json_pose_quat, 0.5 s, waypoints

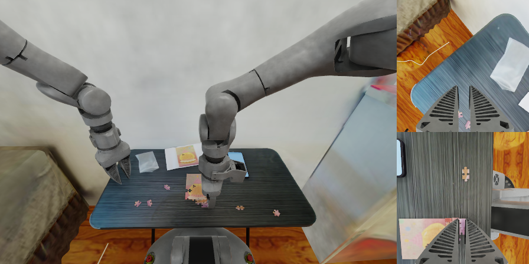R 205 -31 19, 0 0 -100, -100 0 0, 13. L 286 304 60, 0 0 -100, 77 -64 0, 24. Base. Camera -112 23 576, 81 -2 -59, -1 -100 1
{"right": {"position": [0.205, -0.031, 0.019], "rotation": [0.003, 0.707, -0.707, -0.001], "gripper": 0.013}, "left": {"position": [0.286, 0.304, 0.060], "rotation": [0.001, -0.906, -0.424, -0.003], "gripper": 0.024}, "base": [0.000, 0.000, 0.000]}

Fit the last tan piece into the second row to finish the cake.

{"right": {"position": [0.206, -0.031, 0.019], "rotation": [0.007, 0.708, -0.707, 0.000], "gripper": 0.032}, "left": {"position": [0.287, 0.305, 0.059], "rotation": [0.002, -0.905, -0.426, -0.001]}, "base": [0.000, 0.000, 0.001]}
